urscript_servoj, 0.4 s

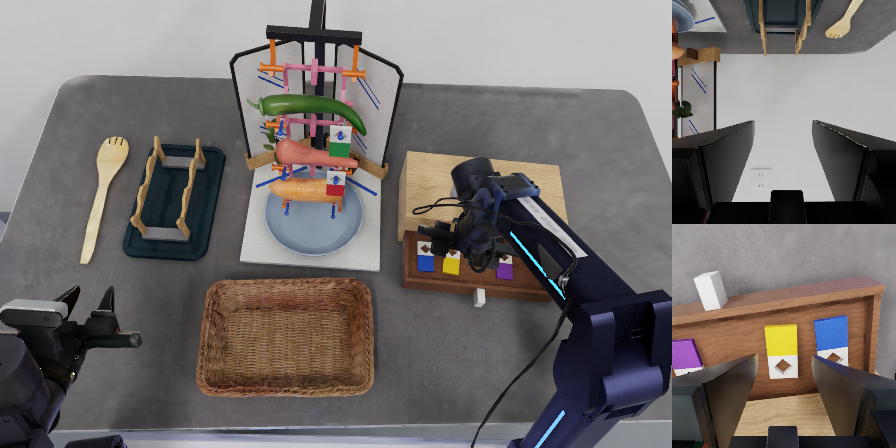R joints 11 105 80 -58 2 24, 357 -235 87, 9 -1 -100, 23 97 1, 41. L joints 8 21 39 -41 7 2, 214 307 248, 91 2 -42, -2 100 0, 39. Camera -3 5 860, 48 -3 -88, 2 -100 4
servoj([0.1888, 1.8245, 1.4015, -1.0171, 0.0322, 0.4216]) # right
rq_move(134) # right
servoj([0.1431, 0.3645, 0.6746, -0.7128, 0.1193, 0.0422]) # left
rq_move(140) # left

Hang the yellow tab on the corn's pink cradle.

servoj([0.1901, 1.8363, 1.3600, -0.9578, 0.0363, 0.4145]) # right
rq_move(131) # right
rq_move(138) # left
